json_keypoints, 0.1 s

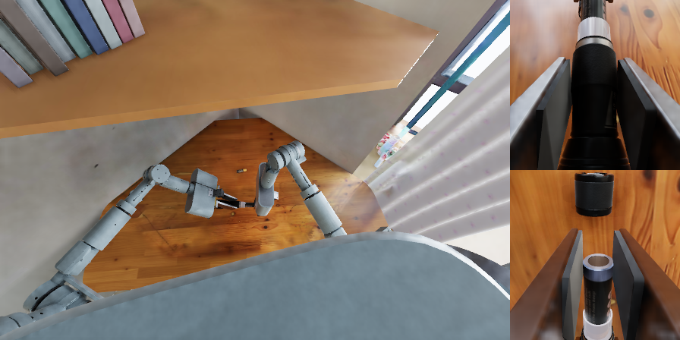R 371 -129 63, 2 11 -99, -96 27 1, 17. L 397 -34 64, -21 -72 -66, -96 27 1, 26. Base. Head -15 60. Camera 73 -16 856, 49 -15 -86, -25 -97 3
{"right": {"points": [368.0, -141.8, 182.2, 388.6, -134.0, 62.7, 352.6, -123.8, 63.1]}, "left": {"points": [421.8, 52.3, 143.0, 374.7, -28.0, 63.9, 418.6, -40.6, 63.7]}, "base": [0.0, 0.0, 0.000], "head": [-0.269, 1.045]}

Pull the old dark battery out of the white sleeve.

{"right": {"points": [364.2, -156.0, 182.6, 376.5, -145.8, 63.2, 357.2, -140.4, 63.4]}, "left": {"points": [422.8, 48.8, 146.6, 387.8, -35.0, 67.5, 407.0, -40.5, 67.4]}, "head": [-0.268, 1.044]}
